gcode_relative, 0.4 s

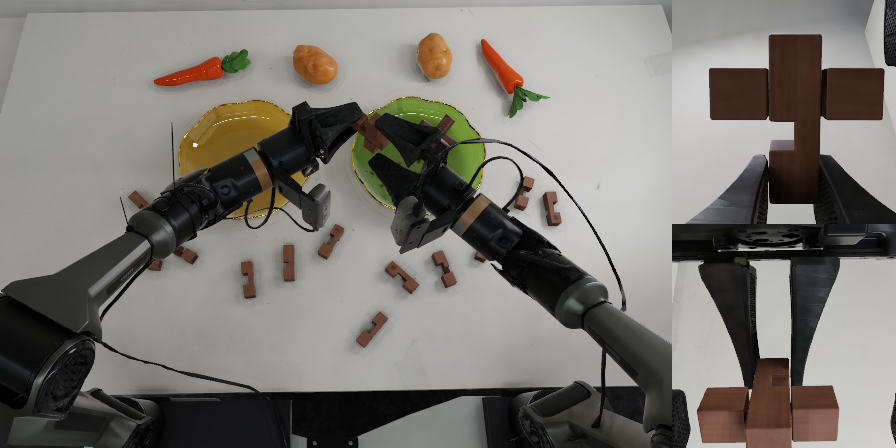R 325 -65 294, 70 71 1, 2 -3 100, 86. L 371 -26 285, 52 -85 -3, -1 2 -100, 18. Camera 0 0 850, 37 -1 -93, -2 -100 0

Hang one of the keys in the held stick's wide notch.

T1 G91 G1 X-4.3 Y-3.2 Z-0.2 A-0.1 B0.2 C-0.1 S86.5
T2 G91 G1 X0.6 Y1.4 Z-0.8 A-0.3 B0.1 C0.4 S1.9
